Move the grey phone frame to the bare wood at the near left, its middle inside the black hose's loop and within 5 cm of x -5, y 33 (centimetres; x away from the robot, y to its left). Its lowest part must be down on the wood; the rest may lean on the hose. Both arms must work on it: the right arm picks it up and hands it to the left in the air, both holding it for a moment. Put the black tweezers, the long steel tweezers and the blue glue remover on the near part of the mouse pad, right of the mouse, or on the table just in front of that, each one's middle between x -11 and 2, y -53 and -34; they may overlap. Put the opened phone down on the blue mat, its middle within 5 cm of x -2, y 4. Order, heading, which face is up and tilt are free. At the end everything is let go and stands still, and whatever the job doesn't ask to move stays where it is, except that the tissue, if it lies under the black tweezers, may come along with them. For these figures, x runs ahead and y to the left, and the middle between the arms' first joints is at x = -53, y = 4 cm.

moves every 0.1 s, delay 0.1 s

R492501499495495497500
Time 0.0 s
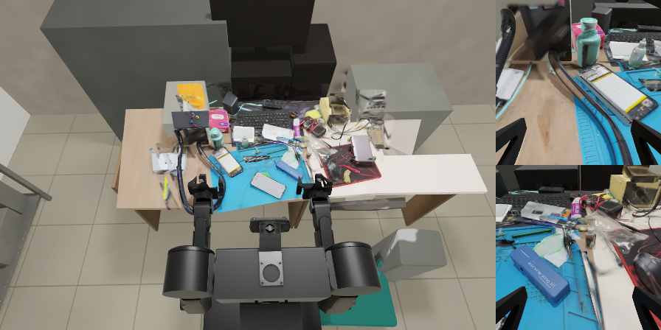C560 R562782392495535594600501504099e577780272 L451780392500534594600499500099e440780271

R484502499490490494500
R481496500490487492500
R483488504492487492500
R482488503493487493500
R481491502492487493500
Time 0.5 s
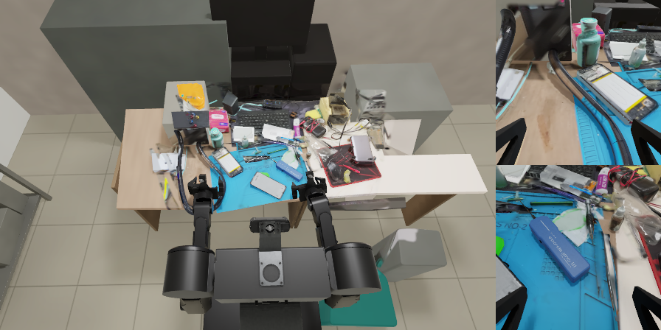C560 R553786390483557580596492526099e583778279 L451780392500534594600499500099e440780271

R481493501491487493500
R480492503491487494500
R481494503491487493500
R482497503491487493500
R483502502490487493500
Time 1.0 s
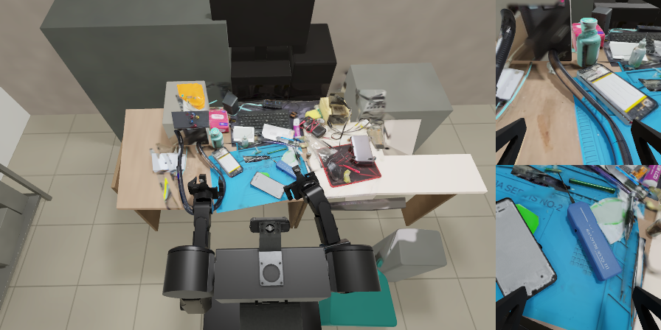C560 R543784388474574562585487551099e588776292 L451780392500534594600499500099e440780271

R484505502489488493500
R484506502488488493500
R483506502488488493500
R484507503488488492500e508485537
R483509502488487493500e509482538
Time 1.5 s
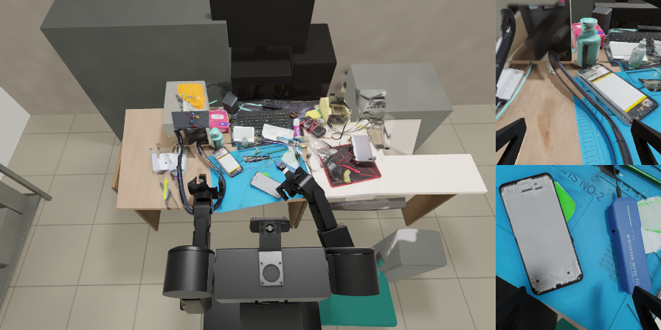C560 R533787386473589538569491571099e589772306 L451780392500534594600499500099e440780271

R494507504494492494500
R495507503494495495500
R492509499491493495500e508485524
R488507502492492496500e510480530
R501501507498496495500
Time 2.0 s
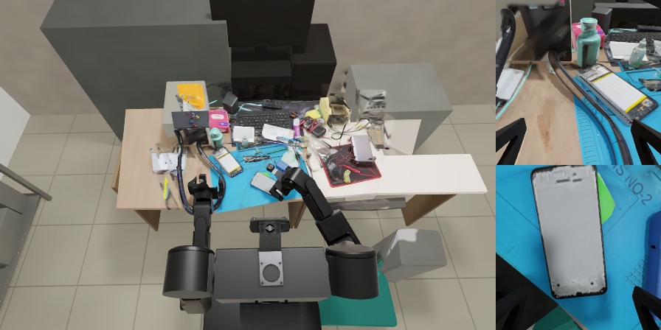C560 R527790385477595522556494583099e591766318 L451780392500534594600499500099e440780271

R501504503496498497500
R497508499494496497500e508485517
R495507501495496497500e509481523
R501503506497496495500
R498505503495496496500
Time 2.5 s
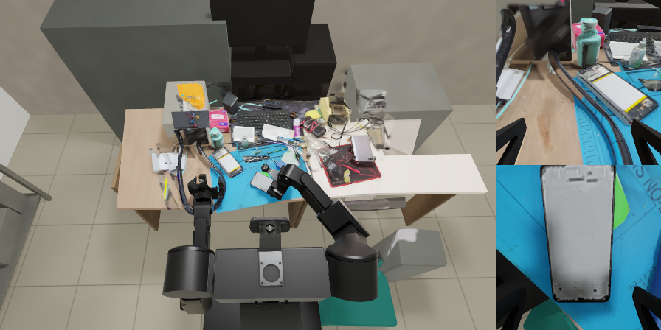C560 R526792385480597515551497586099e594759327 L451780392500534594600499500099e440780271

R497505501496497498500e504484517
R498501503e505487512
R505499504
R504500503
R502500503
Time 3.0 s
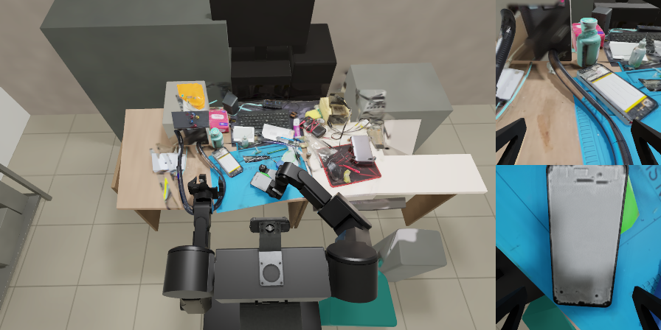C560 R524793385482598510547499588099e596755332 L451780392500534594600499500099e440780271

R502500502
R501500502
R501499502
R501499502
R501499501
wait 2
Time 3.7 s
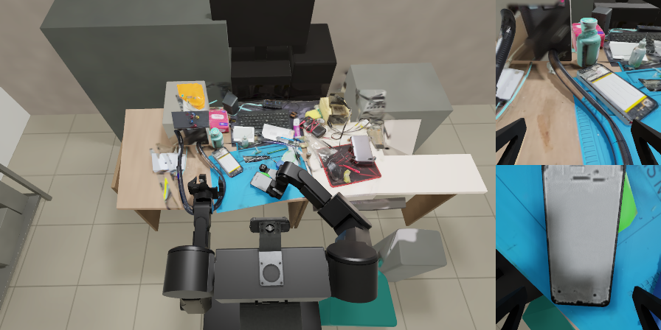C560 R525793385483598510547499588099e596755332 L451780392500534594600499500099e440780271

hold
hold
R499507500
R499513500
R501517499e506491506
R500512497e508487510
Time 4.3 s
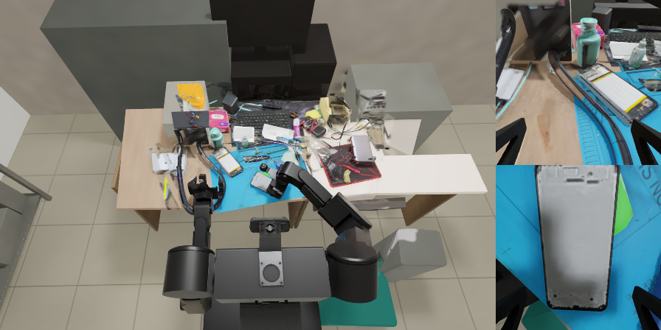C560 R524796386480597511549501587099e596754333 L451780392500534594600499500099e440780271

R504510498499498496500
R501507500
R498511497
R498512496e503491507
R498513496e504489509
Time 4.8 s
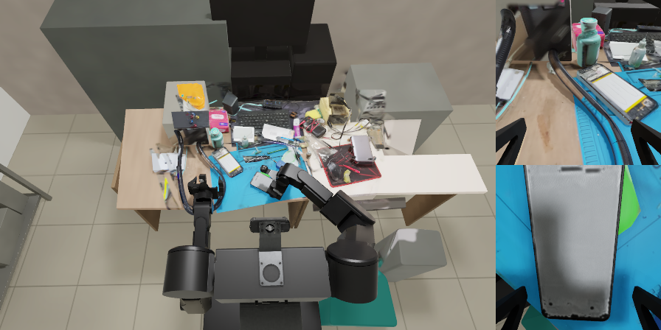C560 R525799387481598510549500587099e598751335 L451780392500534594600499500099e440780271

R503510498
R502506500
R500505497
R499504497
R499503497
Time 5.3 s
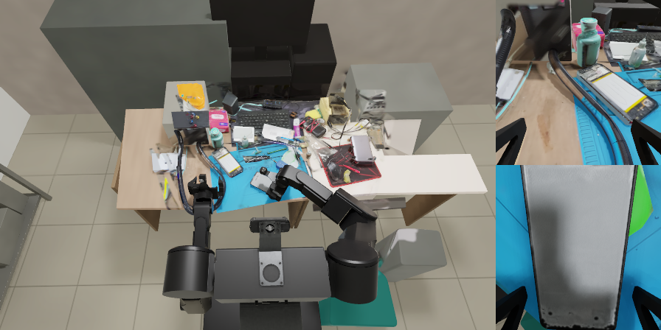C560 R525801386482598510548500588099e599749337 L451780392500534594600499500099e440780271

R499503497
R499503497
R499502498
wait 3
R499501500500500500460
R499501500500500500460
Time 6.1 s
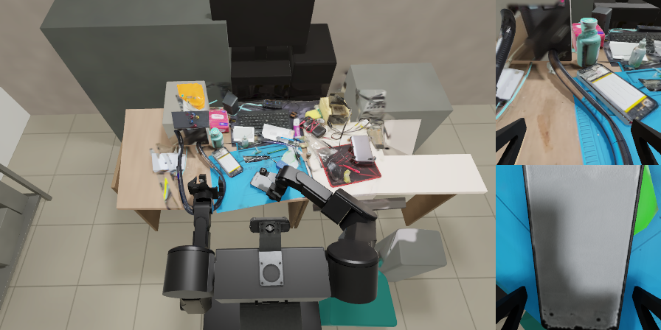C560 R525802386483598510548500588092e599749337 L451780392500534594600499500099e440780271

R500501499500500500460
R500500499500500500460
R499500500500500501460
R499499500500500501460
R500488500
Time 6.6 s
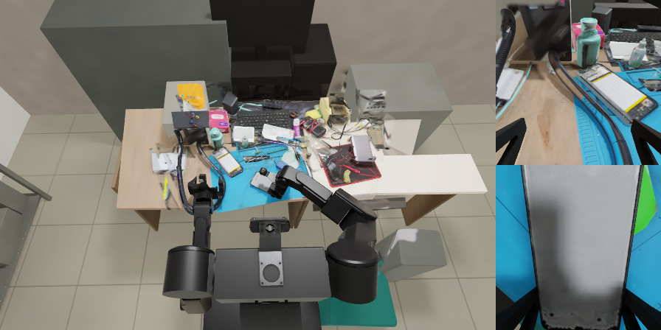C560 R525802386483598510548500588072e599748337 L451780392500534594600499500099e440780271

R499477500
R498468501
R497461505503499502490e511477514
R499471506504500502490e510479512
R502484505504498500490
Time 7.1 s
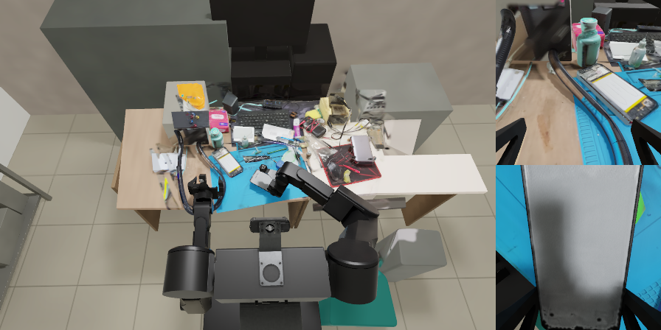C560 R526792387484598509549500587072e600745339 L451780392500534594600499500099e440780271

R499496497
R499498496
R499499496
R499498496
R499499498
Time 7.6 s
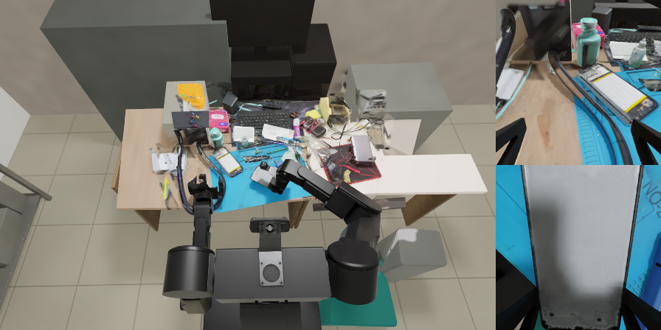C560 R525791387483598510549500587072e601743341 L451780392500534594600499500099e440780272

hold
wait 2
R496494502498501508490 L506494503498506494500
R493488504495503515490 L512487506496512489500
R496485510495506517490 L508477510498512490500
R497487512495506517490e510491500 L505471513499512489500
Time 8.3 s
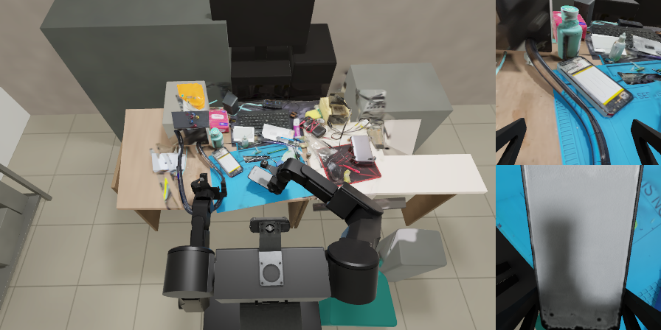C560 R521787386468594505548512587072e603743339 L457780392516539590598486489099e438779274

R498491512494506517490e509492500 L509474512498512488500
R503492514495506514490 L508478512498512489500
R498488517494507516490 L509482512497512488500
R496488516494507517490 L507488513496512489500
R495493514493507517490 L508488513496512488500
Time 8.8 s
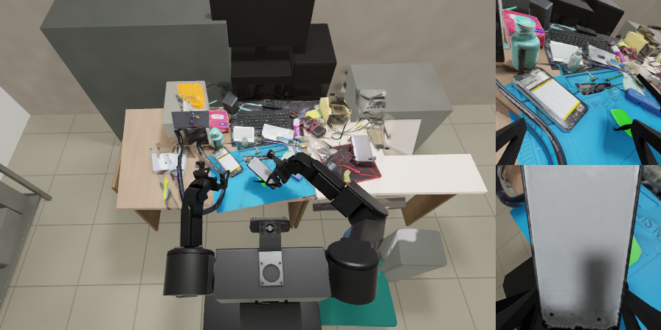C560 R517779389438579499546537581072e606742338 L465769396548536580586462466099e432777284

R494495511493506517490 L509489514495512488500
R491494513493506517490 L510491514495512488500
R488492513493505518490 L512492514495512488500
R487493513493505518490 L513495514494512489500
R489495514493506518490 L517496513495513489500
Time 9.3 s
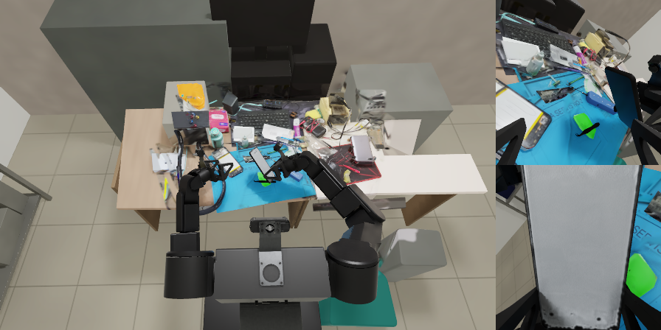C560 R513772393414552497534561572072e603747335 L473762401575525561561438450099e429774298

R488496513493506518490 L518497513495514488500
R488496513492506518490 L518499514494514487500
R487496513492505519490 L519501515493513488500
R487496514492505518490 L521502515493513488500
R487498515492506518490 L525501513494514486500
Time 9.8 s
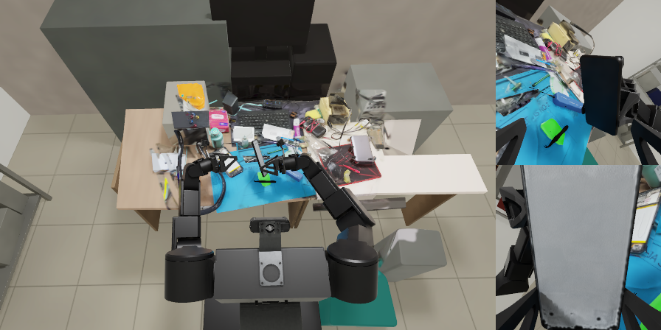C560 R507767397402520499515577562072e596753334 L481758406592510538532424443099e430769312

R486497514492505518490 L524502514493514487500
R486499513492505518490 L523503513492514487500e507483534
R486499513492505518490 L524502512493514487500e506481535
R491503509494504511490 L525508509495509495500
R495507505497502502490 L523507508496502499500
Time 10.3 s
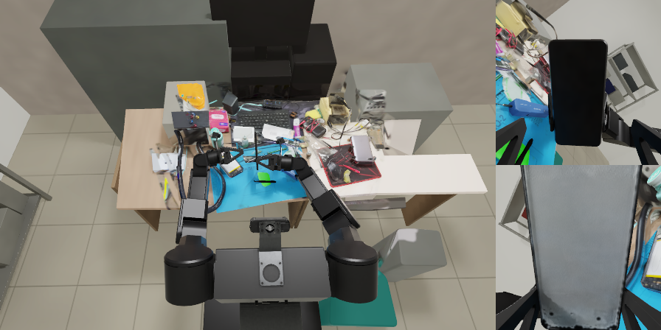C560 R501762402401491505495584554072e587758334 L491756410598491517502416445099e434764325

R499505503 L523504501
R499503504 L514500500e497495506
R499503504 L512500501e494493506
R499503504 L510501500
R498502503 L507499502
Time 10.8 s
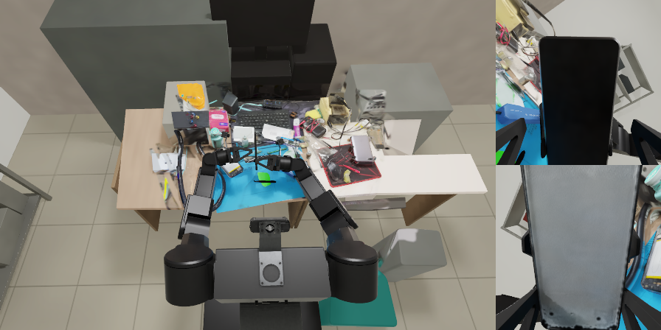C560 R501764402401491506496585553072e585758334 L500758411598490516500415447099e436763329

R497500501 L508500501
R498500500 L509500500
L511499501e499496505
L513499500e500496506
L508499499
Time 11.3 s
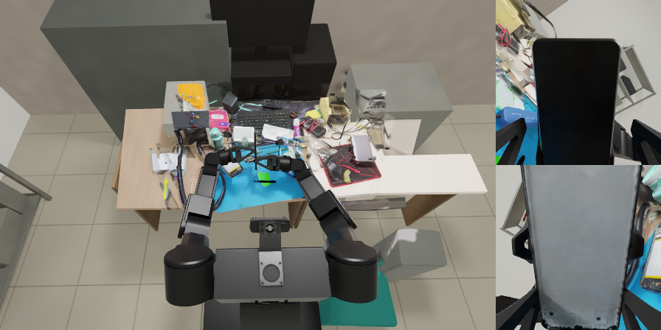C560 R501764402401491507496585553072e585759334 L503758411598491516501415447099e436762329

L502498501
L501498501
L502498501
L501498501
L501498501
L501498501
L501498501
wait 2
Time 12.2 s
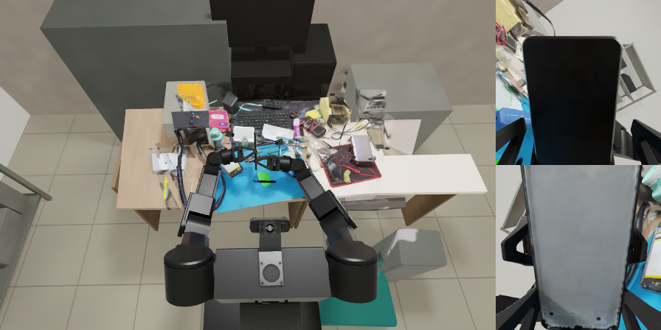C560 R501764402401491507496585552072e585759334 L504758411598491515501415447099e436761330

hold
L500501500500500500460
L500500501500500500460
L500501501500500500460
L500499499501500500460
L500498499501500500460
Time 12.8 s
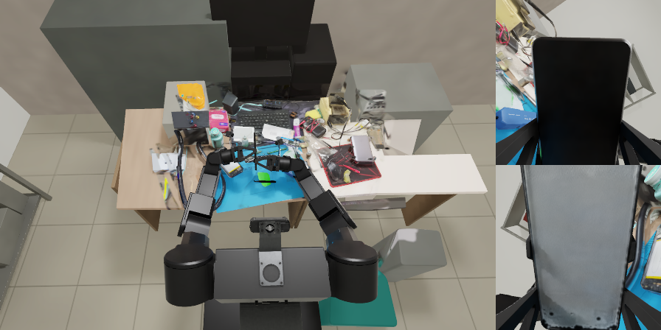C560 R500764402401490506495585553072e585759334 L504758412598491516501415448072e436761330

L501499499501501500460
hold
hold
hold
hold
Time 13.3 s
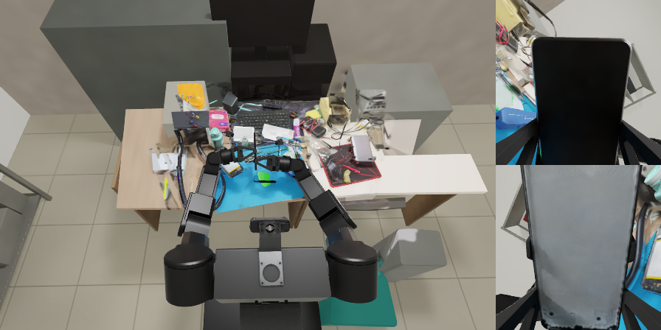C560 R500764402401490506495584553072e585759334 L504758412598491516501415448072e436761331

R502500501499500500516
R502500501499500500516
R510501500500500500515 L488500499
R519501498 L476500501
R521507499502498496500 L469504501498497504490
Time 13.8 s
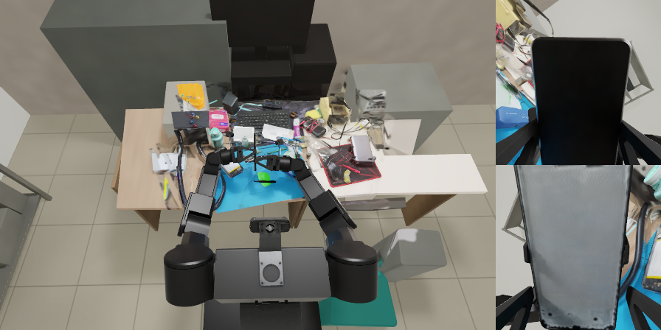C560 R501764402401490506494585552087e585758334 L503758411599490513499415447072e435761330

R520511499504497492500 L466508500496494508490
R512511498506495489500 L470508495496493513490
R507508498508494486500 L474512491494493516490e466498480
R505508498509493486500 L475513489494494516490e467496480
R505508497509492486500 L477514488495495519490
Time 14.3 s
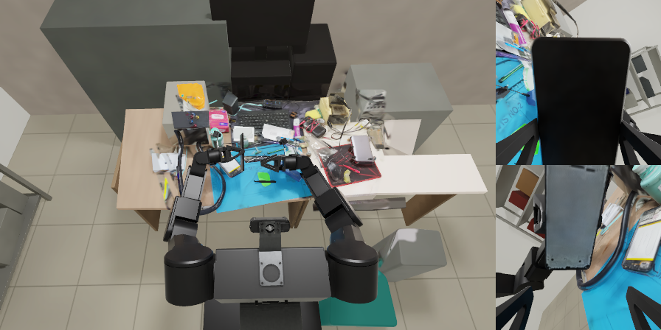C560 R508768401400507497504579561088e590754336 L487761411596515524524414456072e422759325

R504510498508493485500 L479512488494494517490
R504510497508493486500 L480513486494495517490
R505510496508492486500 L478513487494494517490
R504510496508492486500 L479513488494494517490
R504509497508493486500 L479514488494494518490
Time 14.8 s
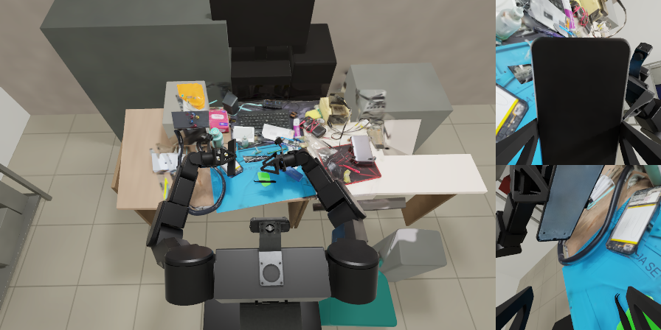C560 R509773400405530489513569572088e591749341 L477766408585543531551420469072e411755320

R505510497508493486500 L479514488494494518490
R504508495508492486500 L479513488494495517490
R503506495509492486500 L479512489494494517490
R502504495510491487500 L478512490494494517490
R501504494509491487500 L479511490494495517490
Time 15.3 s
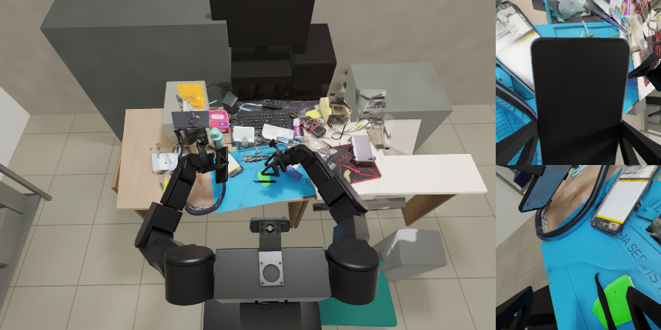C560 R511780400418555485521553582088e592744345 L465775402561573531579439488072e403750318

R501505495509491486500 L477509493495494518490
R501504494509490487500 L478506494496494517490
R501504495509491487500 L478506493495494517490
R501505494509491486500 L478508493494494517490
R500504493508490487500 L478508495495494517490e490477513
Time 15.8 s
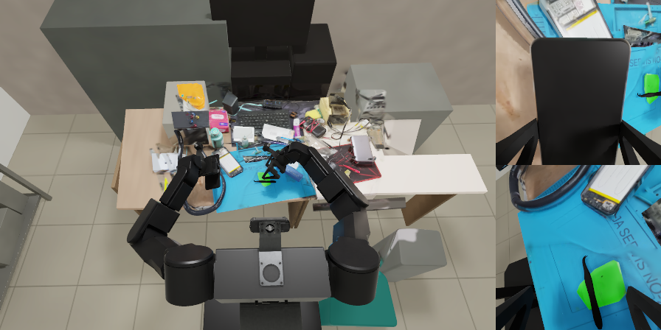C560 R512784399434574485521537590088e591741348 L455780399535590527593463503072e399745320

R500504494509490487500 L477509494495494518490e491475515
R499504495509491487500e500486510 L475511494494494519490
R497504493508490487500e499485510 L479513495494494518490
R501505494509489485500 L481519496496495513490
R501505495509491487500 L479524497497496509490e497489507
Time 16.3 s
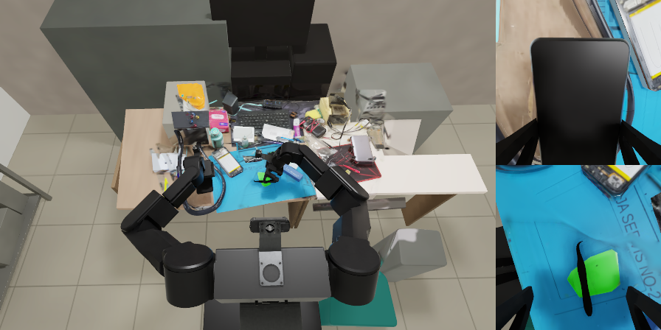C560 R514788398458590490515518597088e590736352 L444786396503598519599495514072e397736327

R498505493508491488500 L479526497498496505490e495492502
R497503492506491490500 L480522498498498504490
R495501494505492492500e496488509 L482518499499497502490
R492498495504494496500e497487508 L488514497499497501490
R495498495504494496500 L490515496498497500490
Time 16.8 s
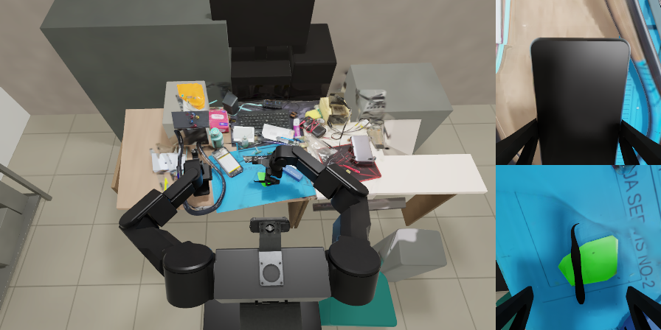C560 R515792397474596496510507599088e589733354 L440793396497598519599500515072e397734328

R498500495503495496500 L490516496498497500490
R498502494502495495500 L489515497499496500490e498500498
R498501495503495495500 L492514497499497500490e498499499
R495500496503495496500e497490506 L490512497499498502490
R493499495503495497500e496488507 L489512497499498502490
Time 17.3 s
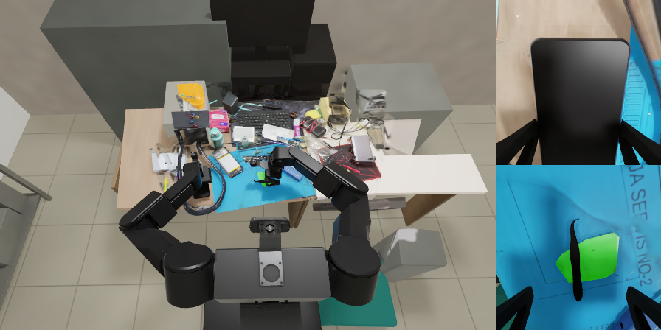C560 R517793397480598498507503600088e589731355 L439798395499598518599498516072e397735328

R495498495503495496500 L490512496
R496498495501495498500 L491510497
R497499494500496499500 L492509496498497500490
R496499496 L494508495498497500490
R496499497 L494507496
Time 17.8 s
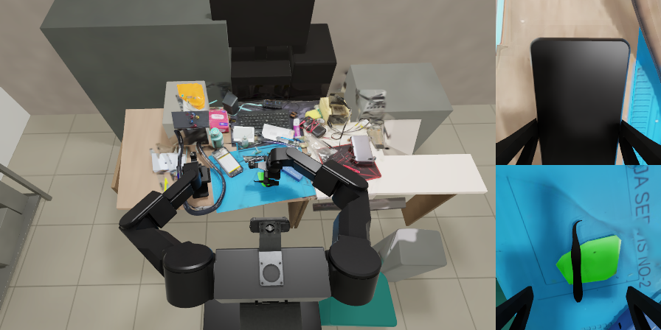C560 R516793397483599500505501600088e588729357 L438799396498598519599499516072e397735328

R496499497 L494507496
R496498497 L494507496
R497498498 L496506496
R498499498 L497502498
hold
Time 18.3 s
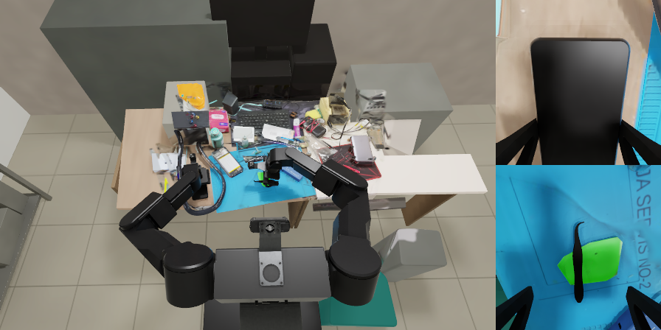C560 R516793396484599500503500600088e587728357 L437801395498598517599499517072e397735327

hold
hold
hold
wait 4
R499512500500499500460 L500499500500500500517
R498523500500497500460 L500499500500500500517
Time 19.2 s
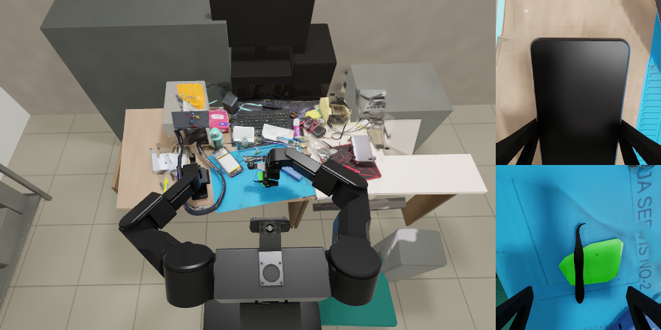C560 R515793396483599501502500600080e587729357 L436801395497598518598500518072e397735327

R500526500499499499460 L500485500500500500516
R506523500498502498477 L501474500
R508520499498502498493 L503469503502502500500
R506515499 L507476507503503500500
R505510499 L507480506503503500500
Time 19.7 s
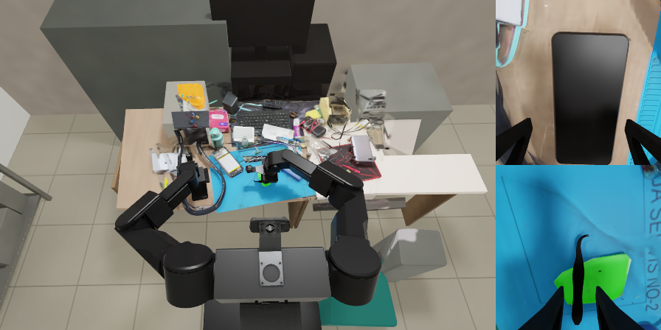C560 R513799396483598501498499600030e584730357 L435795393497599515598500520088e395732327

R505509499 L505482503
R506509500 L504480504503502500500e496483507
R506509500 L505481505503502501500e496482508
R506508499 L504485502501503501500
R504506499 L506488502501503501500
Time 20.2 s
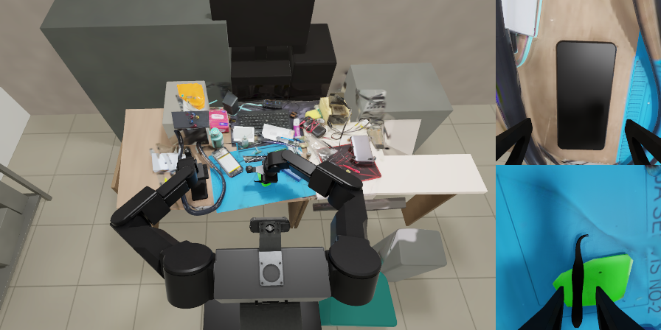C560 R514800396483599500499499600030e584730357 L435788394498599516598499520088e393727329

R502503500 L505488501
R502502501 L505486503502503501500
L504487503502503500500e497485506
L503491502502502501500e498487505
L502493501501502502500
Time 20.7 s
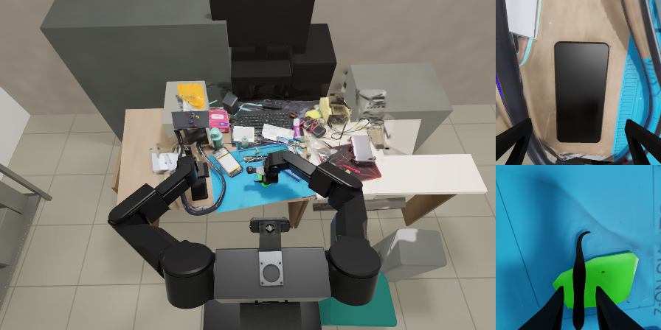C560 R514801396484599500499500600030e584731357 L435785394498599516598499520088e392724329

L506496501501503500500
L506497501501503500500
L505496501
L505496501
L504497501
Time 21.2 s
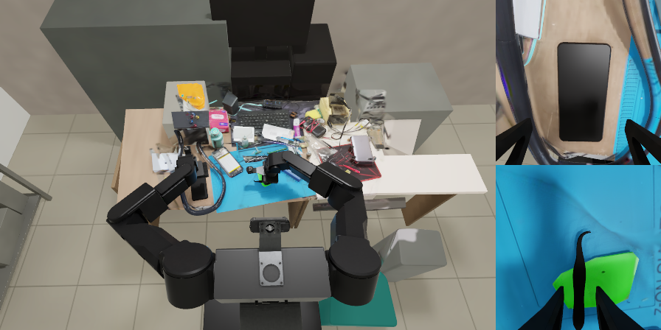C560 R514801396484599500499500600030e584731357 L435785394497599516598500519088e392723330

L503498501
L502499500
hold
hold
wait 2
R500500500500500500470
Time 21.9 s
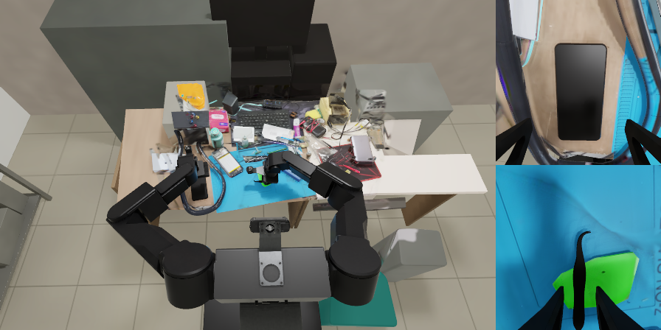C560 R514801396484599500499500600030e584731357 L436784394497599517598500518088e392723330

R500499500500500500470
R500500500500500500485
R500500500500500500492
R500500500500500500492
R500500500500500500492
R500488500
R500477500
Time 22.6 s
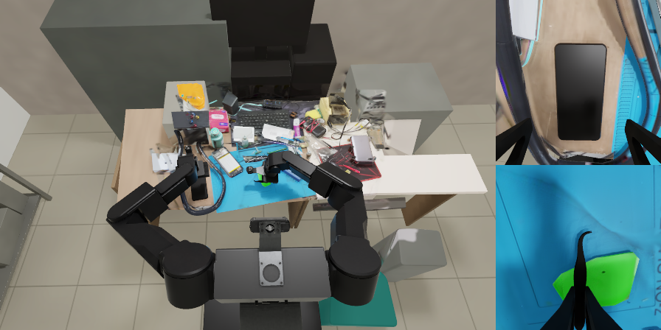C560 R515801396484599499500500600009e584730357 L436784394497599517598500518088e392723330

R498467501
R498461504503499502492
R502470509503499502492
R502483507503499502492
R502492504
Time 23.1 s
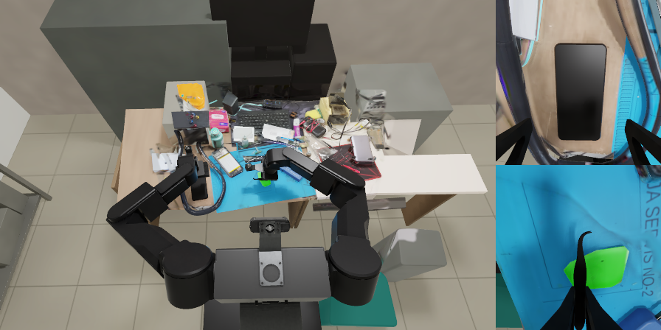C560 R513792395485599499498501600009e585728358 L436784394497599517598500518088e392723330

R502493502
R502493502
R502492503
R502494503
R501495503
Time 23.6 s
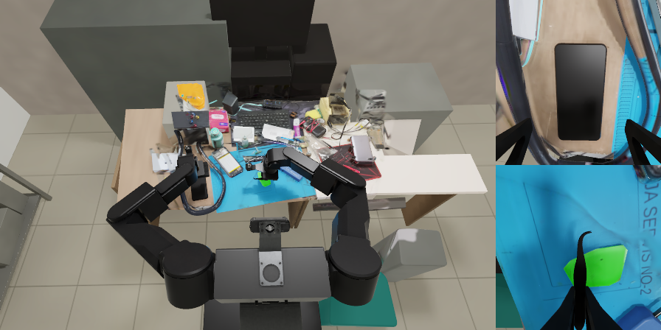C560 R514792395484599499498501600009e586728358 L436784394497599517598500518088e392723330

R500496502
R500497502
hold
hold
hold
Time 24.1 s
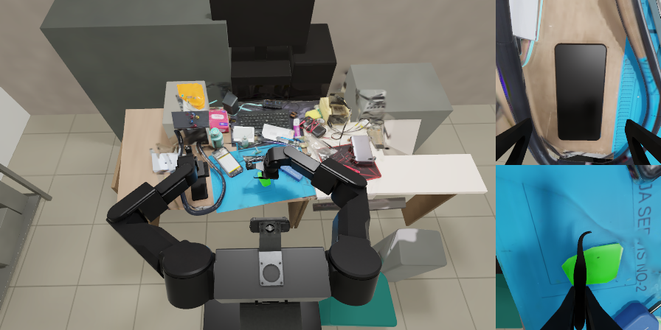C560 R514791395484599500498500600009e587727358 L436784394497599517598500518088e392723330

hold
R512499499500499500492
R524498499500497500492
R532498500500497500492
R531498500500497500492
R528497499500496500492
R528497499500496500492
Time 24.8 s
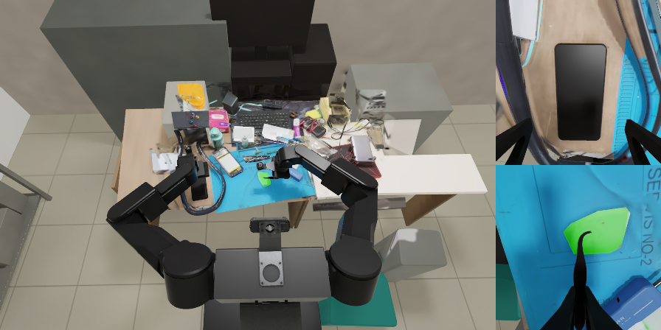C560 R526790395484599499493500600009e595725355 L436784394497599517598500518088e392723330

R529498500500496500492
R530498499500496499492
R530498500500497499492
R530499500501497500492
R530499500501497499492
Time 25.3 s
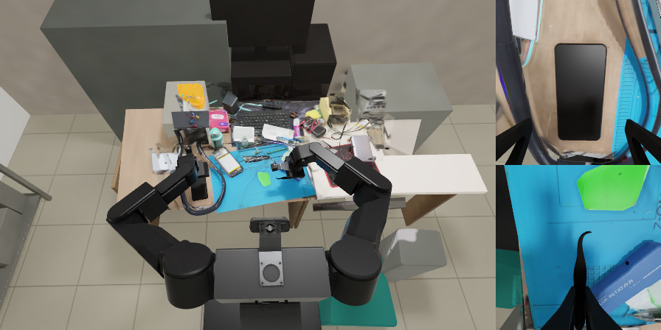C560 R542788395483599497484500599009e605720352 L436784394497599517598500518088e392723330

R530499499500497499492
R529498500500496500492
R530498501500497500492
R532499502500498499492
R534501502500499499492
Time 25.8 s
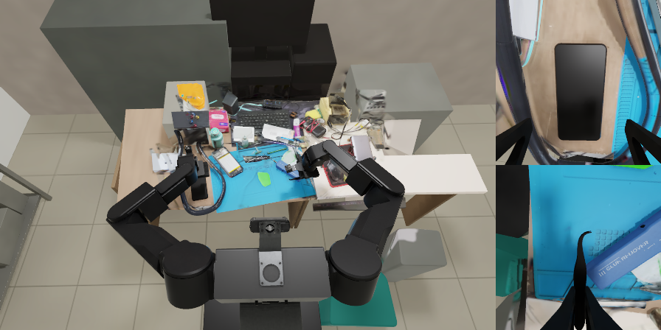C560 R554787393483598496476500597009e612718348 L436784394497599517598500518088e392723330

R534501503500499499492
R535502501499499499492
R533504500499499499492e511491494
R533504500499499499492e511489494
R536502498499498498492
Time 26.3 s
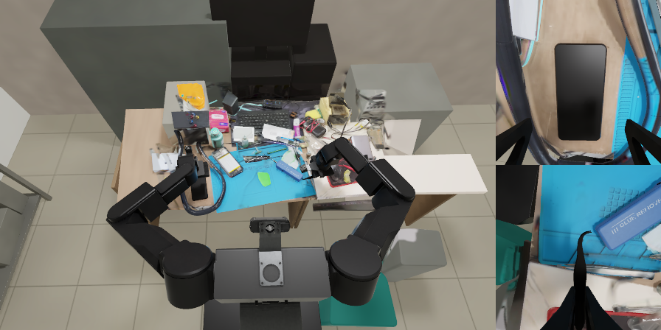C560 R569786394483598496469499595009e618715344 L436784394497599517598500518088e392723330

R534502500499498499492
R532502499499498500492
R529503497498499500492e509479498
R530504496499498499492e509472500
R538502497500495496492
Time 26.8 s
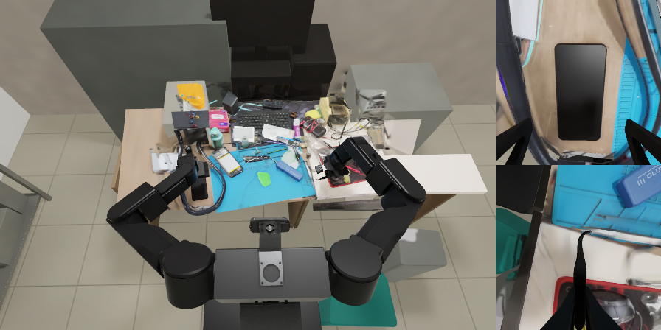C560 R584786394482598494464499593009e623710341 L436784395497599517598500518088e392723330

R532502494499496499492
R530505492498496498492
R531504495498495497492
R531502496499496498492e502481501
R533502497499497498492
